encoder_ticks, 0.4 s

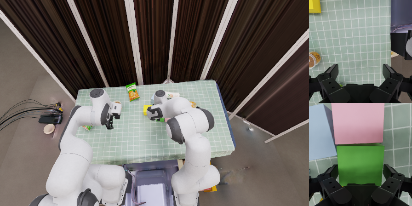R joints 14 24 6 -127 -4 151 71, 516 -54 54, 0 1 -100, -100 6 1, 85. L joints 0 -40 0 -153 -1 113 45, 331 250 310, -1 -1 -100, -100 -1 1, 85. Camera -88 -48 1246, 52 3 -85, 3 -100 -1
2211,2324,2116,606,2006,3762,2861,85,2053,1594,2047,302,2041,3332,2562,85

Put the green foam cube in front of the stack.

2217,2338,2110,610,1998,3774,2869,85,2053,1594,2047,302,2041,3332,2562,85
